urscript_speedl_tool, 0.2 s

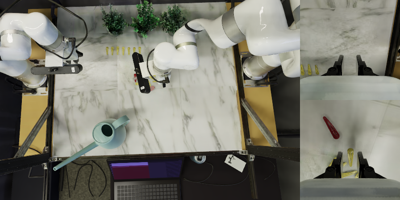R 49 927 272, -1 100 0, 24 0 -97, 25. L -337 841 326, 0 100 0, -100 0 -3, 23. Camera 967, 0 98 17, 100 0 0

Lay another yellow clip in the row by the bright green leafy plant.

speedl(in_tool([0.002, 0.001, 0.076, 0.00, 0.00, 0.00]), a=5) # right
rq_move(184) # right
speedl(in_tool([0.000, 0.000, 0.000, 0.00, 0.00, 0.00]), a=5) # left
rq_move(187) # left
